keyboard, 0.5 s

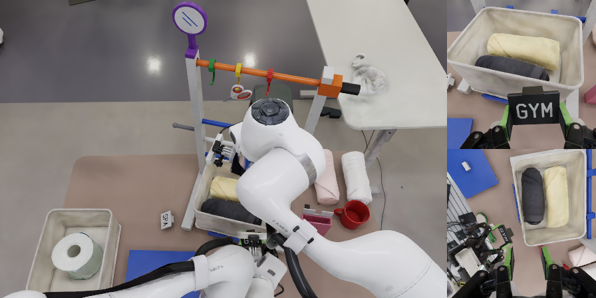R 63 814 412, -6 100 6, 33 -4 94, 42. L 82 1024 335, 2 61 79, 100 -8 4, 62. Camera 1233, 0 84 55, 100 0 0

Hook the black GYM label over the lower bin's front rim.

R> a60 f15 s8 k2 q7 l3 L> a27 r28 w19 i11 e2 j1 x40
